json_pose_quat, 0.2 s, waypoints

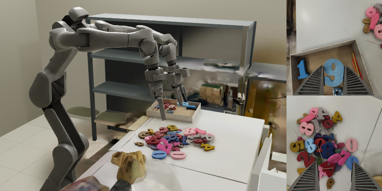R 599 -223 183, 21 4 -98, 33 -94 4, 88. L 603 208 95, 34 -8 -94, -25 -97 -1, 53. Camera 1018 -1670 832, -32 88 -34, 94 34 0
{"right": {"position": [0.599, -0.223, 0.183], "rotation": [0.000, 0.980, 0.168, 0.107], "gripper": 0.088}, "left": {"position": [0.603, 0.208, 0.095], "rotation": [0.016, 0.977, -0.124, 0.175], "gripper": 0.053}}

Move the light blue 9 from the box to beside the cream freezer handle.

{"right": {"gripper": 0.090}, "left": {"position": [0.584, 0.176, 0.091], "rotation": [0.014, 0.975, -0.134, 0.175], "gripper": 0.049}}
